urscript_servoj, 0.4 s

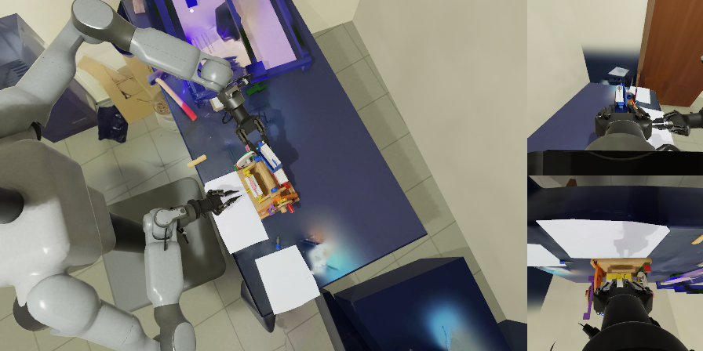R joints -30 51 -55 114 -116 0 -73, 467 -41 96, 86 9 -50, -11 99 0, 18. L joints -29 -47 82 -78 -74 2 35, 595 31 249, 25 -84 -49, -96 -29 1, 40. Camera 461 -308 1344, 9 23 -97, 93 -36 0
servoj([-0.5310, 0.8872, -0.9570, 1.9960, -2.0277, -0.0036, -1.2684]) # right
rq_move(202) # right
servoj([-0.5080, -0.8119, 1.4393, -1.3575, -1.2841, 0.0326, 0.6167]) # left
rq_move(141) # left

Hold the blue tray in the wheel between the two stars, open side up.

rq_move(203) # right
servoj([-0.4725, -0.8660, 1.4073, -1.2940, -1.2339, -0.0038, 0.7042]) # left
rq_move(255) # left
